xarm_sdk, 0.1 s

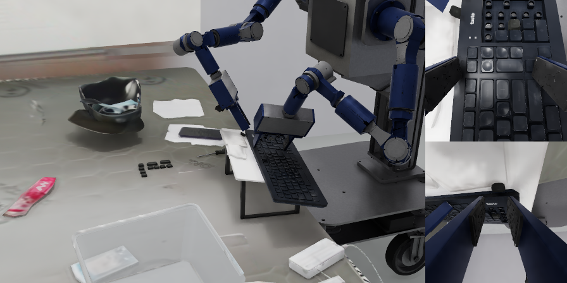R 377 34 182, -42 32 -85, -43 -89 -12, 26. L 338 144 158, 1 -59 -81, -96 21 -17, 86. Camera 1057 1640 914, -31 -86 -41, -94 34 0
right.set_servo_cartesian([377.2, 34.0, 181.7, -171.7, 31.0, -21.6])
right.set_gripper_position(255)
left.set_servo_cartesian([338.2, 144.2, 157.9, -168.4, -34.7, -108.8])
left.set_gripper_position(850)

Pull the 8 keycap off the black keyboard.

right.set_servo_cartesian([377.3, 34.3, 181.4, -171.6, 31.0, -21.7])
right.set_gripper_position(257)
left.set_servo_cartesian([337.1, 145.4, 156.4, -169.6, -34.2, -107.7])
